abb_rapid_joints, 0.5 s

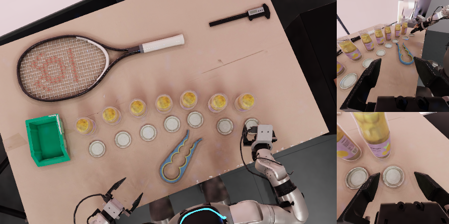R joints 24 -56 -18 -30 83 36 -37, 227 -312 41, 69 -25 -68, -33 -94 1, 79. L joints 29 42 37 -29 -42 13 -72, 170 171 142, 49 -85 -20, -86 -50 0, 70. Camera 250 20 1392, 10 -3 -99, -32 -95 0
T_ROB_R: MoveAbsJ [24.1,-56.1,-18.3,-29.8,83.3,35.8,-37.1], vmax, fine, tool0;
T_ROB_R: g_MoveTo 78.6;
T_ROB_L: MoveAbsJ [28.6,41.8,37.0,-29.3,-42.4,12.6,-72.5], vmax, fine, tool0;
T_ROB_L: g_MoveTo 70.1;

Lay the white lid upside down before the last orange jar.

T_ROB_R: MoveAbsJ [47.5,-31.0,-18.5,-39.3,46.9,7.2,-14.3], vmax, fine, tool0;
T_ROB_R: g_MoveTo 79.8;
T_ROB_L: g_MoveTo 71.2;
